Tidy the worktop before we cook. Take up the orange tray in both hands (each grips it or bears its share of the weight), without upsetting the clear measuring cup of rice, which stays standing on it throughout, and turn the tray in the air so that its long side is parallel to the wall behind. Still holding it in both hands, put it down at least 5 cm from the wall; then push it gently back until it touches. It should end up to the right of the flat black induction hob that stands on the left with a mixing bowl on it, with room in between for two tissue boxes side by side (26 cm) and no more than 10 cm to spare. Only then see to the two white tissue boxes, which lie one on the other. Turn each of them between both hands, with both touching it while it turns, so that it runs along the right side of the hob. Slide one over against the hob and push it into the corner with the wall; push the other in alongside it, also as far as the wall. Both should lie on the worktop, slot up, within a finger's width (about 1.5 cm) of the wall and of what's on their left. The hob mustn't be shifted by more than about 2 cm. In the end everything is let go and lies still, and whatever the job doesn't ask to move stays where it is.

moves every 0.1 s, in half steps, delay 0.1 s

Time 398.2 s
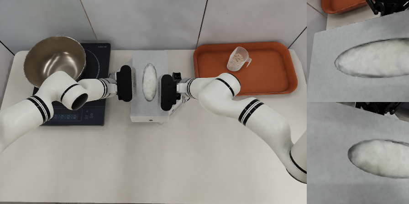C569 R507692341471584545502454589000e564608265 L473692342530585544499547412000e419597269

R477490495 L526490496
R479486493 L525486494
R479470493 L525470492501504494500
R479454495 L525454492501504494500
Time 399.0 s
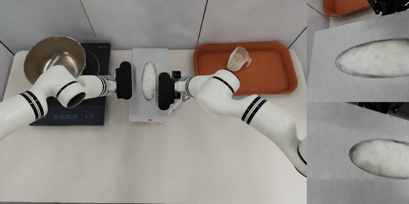C569 R507686340473585545501454589000e566605266 L473686340529585544498546411000e417591269

R478490499501498506500 L524490498
R478488501 L524490498
R478488501 L524490498
R478488501 L524492498
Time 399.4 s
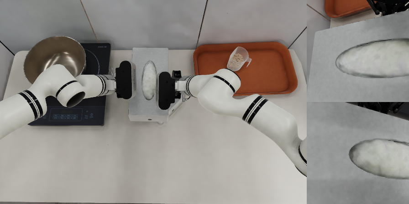C569 R508686339473585545501454589000e567604266 L473685340529585544498546411000e416591269

R478488501 L524492498
R478488501 L524492498
R478490501 L524490498
R478490501 L524490498
R478488501503498506500 L524492496
R478488499503498506500 L524492496
R478490499501498506500 L524492496
R478490501 L524492496
R478488501 L524492496
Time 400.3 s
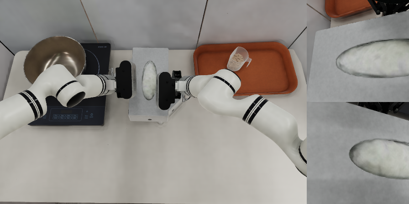C569 R508686340473585545502454589000e567605266 L473685340529585544498546411000e416591269

R478488499503496506500 L524492498
R478490499503496506500 L524492498
R478490501 L524492498
R478488501 L524492496
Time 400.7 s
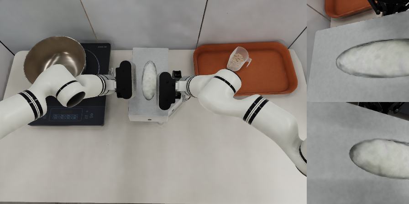C569 R507686339472585545501454589000e567605266 L473685340529585544498546411000e416591269

R478490501 L524492496
R485490492 L531492489
R491490483 L537492480
R509490466 L555488463501504496500
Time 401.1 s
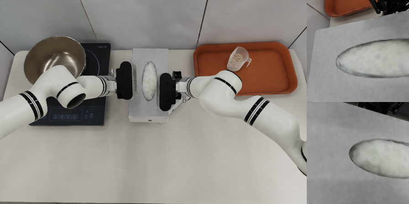C569 R508686338472585545501453589000e569605265 L473686339528585544499546411000e417591270

R523488454 L568488451503504495500
R530490447 L577486444503508495500
R530492447 L574488442503508495500e506520497
R520492459 L566490452501508494500e506524497
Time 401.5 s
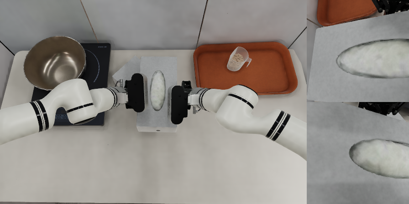C569 R516685329472585545501453588000e580606260 L481685330527585545500547412000e417590270

R520492457 L563496448499506494500
R521488450 L566494442499504494500
R522494456 L567492445501508494500
R520492459 L565492446501506494500
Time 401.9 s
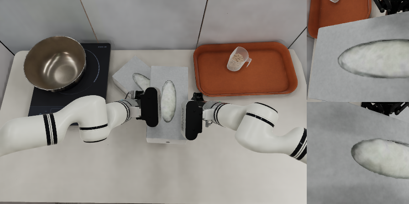C569 R525686318472585545501453588000e592607252 L490685320528585545499547412000e420594270

R523490450 L568494439499504494500
R520492457 L565494446499506494500
R520492457 L567490447499508494500
R525490450 L570490441499506494500
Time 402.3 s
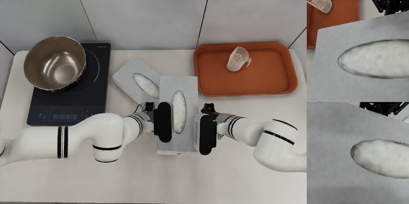C569 R531685310472585545501453588000e599607245 L497686312528585545500547412000e424598270

R518492457 L565490446499506494500
R518492457 L563490446501506494500
R521490450 L566490442501506494500
R518492457 L562492444499508494500
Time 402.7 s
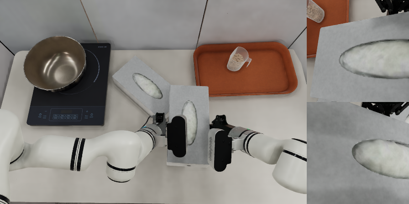C569 R539686300472585545501453588000e606605236 L505685303528585545500547412000e431601270

R516500459 L561500446499506494500
R517506453501498506500e521502436 L564510444501506496500
R515526453e513512437 L562528444499506496500
R507538465501498506500 L554538453499506494500
